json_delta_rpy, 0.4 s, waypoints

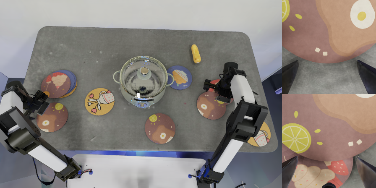R 434 -400 21, 11 -4 -99, 29 96 0, 88. L 286 542 12, 3 7 -100, -93 37 0, 88. Camera 10 30 944, 39 -2 -92, 3 -100 3

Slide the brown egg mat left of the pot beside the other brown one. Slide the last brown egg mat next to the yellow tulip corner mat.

{"right": {"position": {"x": -23.1, "y": -0.7, "z": -0.3}, "rotation": {"roll": 0.0, "pitch": -0.6, "yaw": -0.6}}, "left": {"position": {"x": -20.1, "y": -44.2, "z": 0.2}, "rotation": {"roll": 0.0, "pitch": 0.1, "yaw": 0.8}}}
